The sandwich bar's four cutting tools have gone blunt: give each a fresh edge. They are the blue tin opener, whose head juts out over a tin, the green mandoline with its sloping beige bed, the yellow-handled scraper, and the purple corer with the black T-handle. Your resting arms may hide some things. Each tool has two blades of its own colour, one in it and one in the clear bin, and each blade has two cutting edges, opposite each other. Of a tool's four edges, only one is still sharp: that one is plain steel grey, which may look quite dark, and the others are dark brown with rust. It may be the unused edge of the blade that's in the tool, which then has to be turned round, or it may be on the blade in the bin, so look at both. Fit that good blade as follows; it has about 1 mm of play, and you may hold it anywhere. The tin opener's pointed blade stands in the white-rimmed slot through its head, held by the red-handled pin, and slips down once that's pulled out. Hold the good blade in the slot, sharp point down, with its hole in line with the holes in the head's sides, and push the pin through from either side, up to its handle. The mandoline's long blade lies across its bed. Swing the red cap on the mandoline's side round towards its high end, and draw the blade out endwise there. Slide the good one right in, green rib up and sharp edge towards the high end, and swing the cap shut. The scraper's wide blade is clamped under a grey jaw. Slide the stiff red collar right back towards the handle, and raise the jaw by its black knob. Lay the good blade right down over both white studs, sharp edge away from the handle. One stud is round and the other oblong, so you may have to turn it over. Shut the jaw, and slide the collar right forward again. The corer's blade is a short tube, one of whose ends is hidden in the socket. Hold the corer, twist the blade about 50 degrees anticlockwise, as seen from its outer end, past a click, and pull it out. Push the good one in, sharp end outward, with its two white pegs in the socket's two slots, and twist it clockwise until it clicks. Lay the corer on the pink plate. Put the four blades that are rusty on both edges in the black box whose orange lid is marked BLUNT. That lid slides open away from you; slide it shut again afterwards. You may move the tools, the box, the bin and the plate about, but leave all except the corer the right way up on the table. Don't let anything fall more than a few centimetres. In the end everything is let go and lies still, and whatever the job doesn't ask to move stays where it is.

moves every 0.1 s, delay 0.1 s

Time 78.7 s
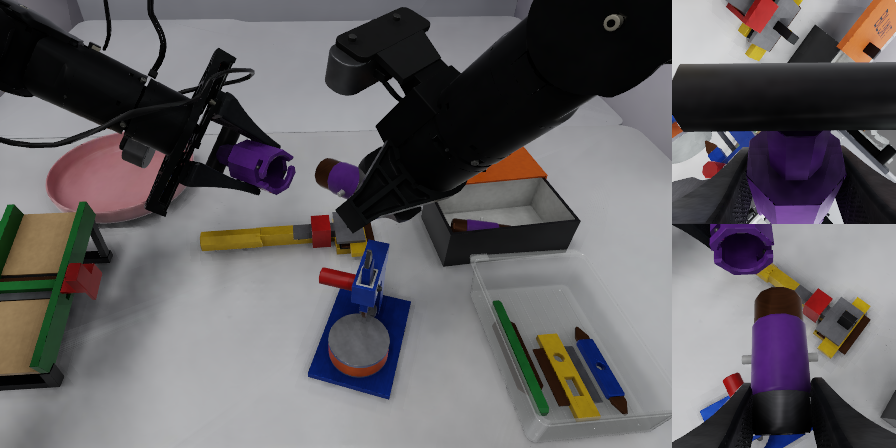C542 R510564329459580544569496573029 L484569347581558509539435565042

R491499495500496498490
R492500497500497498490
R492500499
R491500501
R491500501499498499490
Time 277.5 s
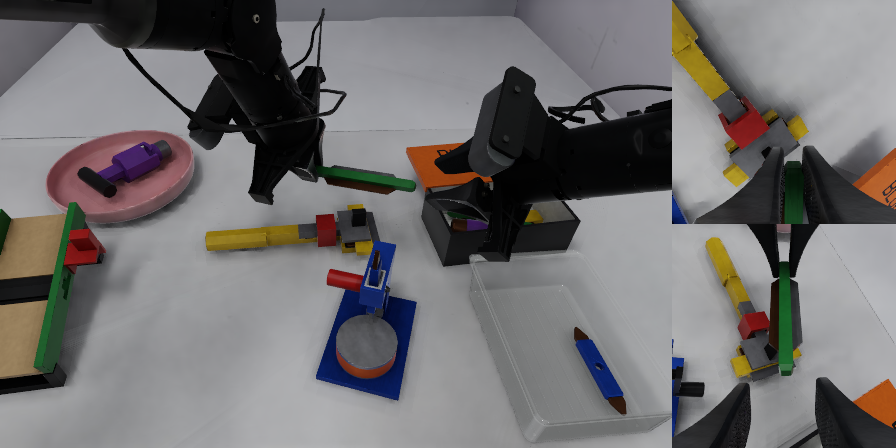C542 R528572345434554552532457585035 L495581363525590536533457584010

R488508510
R488508510500501501500
R490507510
R492505508
R493504507
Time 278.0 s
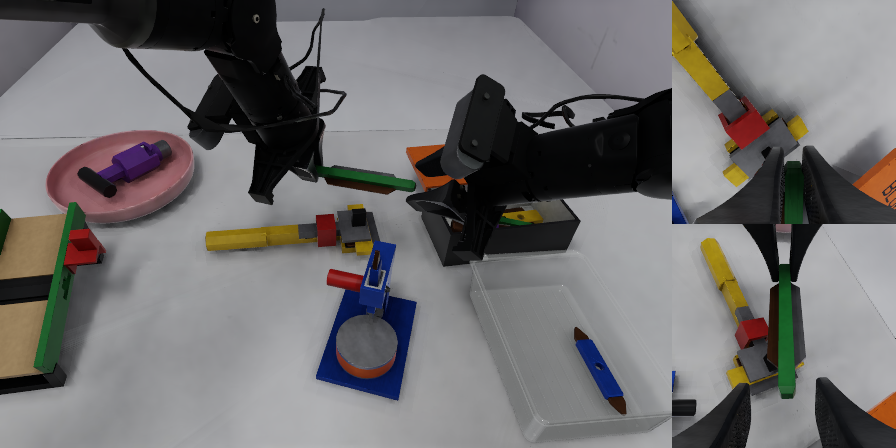C542 R523576348434554552532458585035 L495581363525590536533457584010

R494504506
R494504506
R496503504
R497502503
R497502503
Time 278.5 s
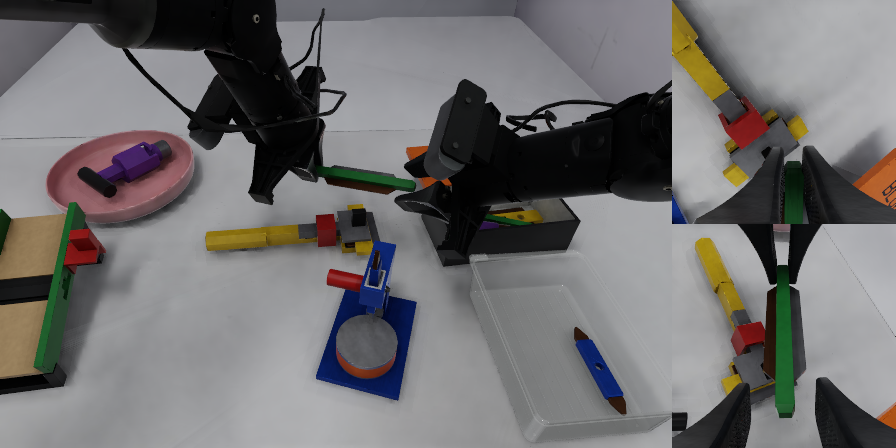C542 R521577350434554552532458585035 L495581363525590536533457584010

R497501503
R498500502
hold
hold
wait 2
R500500500500501500465
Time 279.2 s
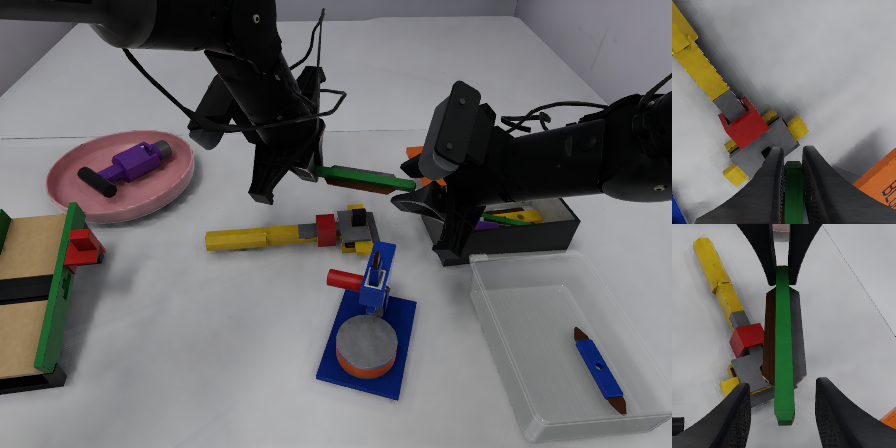C542 R520578351434554552533458585035 L495581363525590536533457584010

R500500500500501500465
R500500500500500500479
R500500499500500500491
R500500499500500500491
R500500499500500500491
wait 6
L500500500500500500514
L500500500500500500509
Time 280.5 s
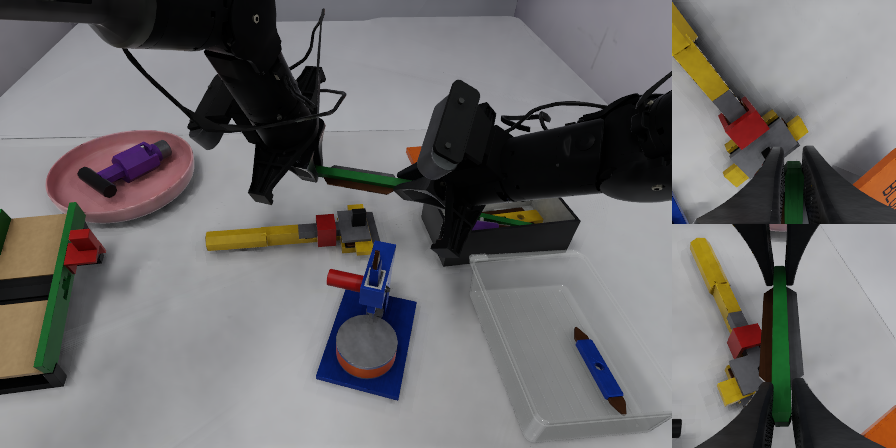C542 R520578351435554553533458584010 L495581363525590536533457584010

L500500500500500500506
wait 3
L497493497
L494486495
L489476488
L485469481
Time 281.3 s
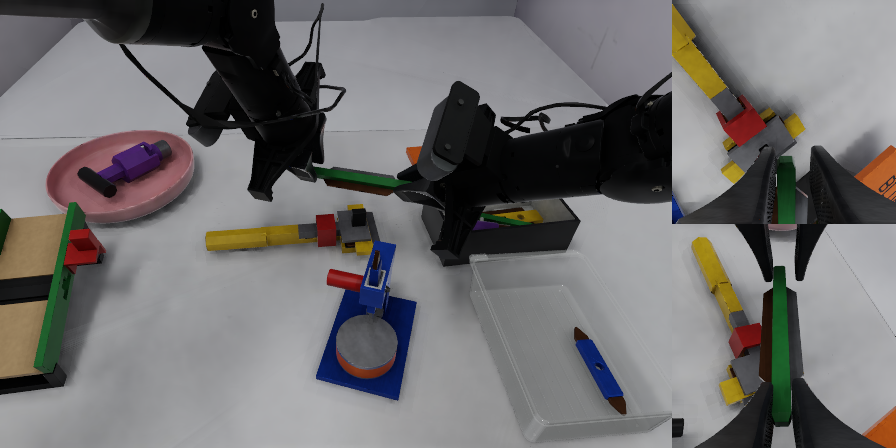C542 R520578351435554553533458584010 L495579363525590537533456584018

L481466475
L479467472498500502500
L482474475498500502500
L481475474
L479475472
